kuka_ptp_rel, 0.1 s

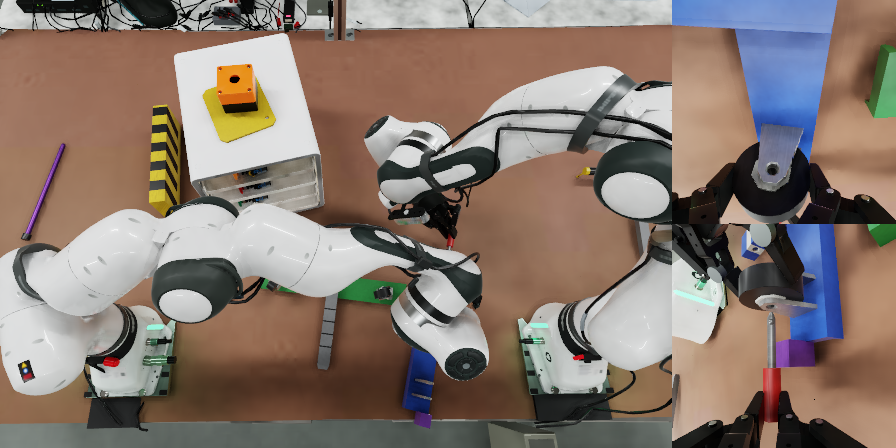R joints 29 28 21 -119 -10 98 -101, 244 -267 70, -46 -57 -68, 19 69 -70, 15. L joints -68 60 -36 -74 79 113 66, 129 -246 65, 60 -15 -79, 25 97 0, 64. Camera -98 20 1039, 36 0 -93, -1 -100 -1

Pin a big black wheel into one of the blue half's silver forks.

R: PTP_REL {A1 0.07, A2 -0.18, A3 0.08, A4 -0.35, A5 0.10, A6 0.19, A7 0.14}
R: GRIP(0.2)
L: PTP_REL {A1 0.00, A2 -0.01, A3 0.00, A4 -0.01, A5 0.00, A6 0.00, A7 -0.06}
L: GRIP(23.9)
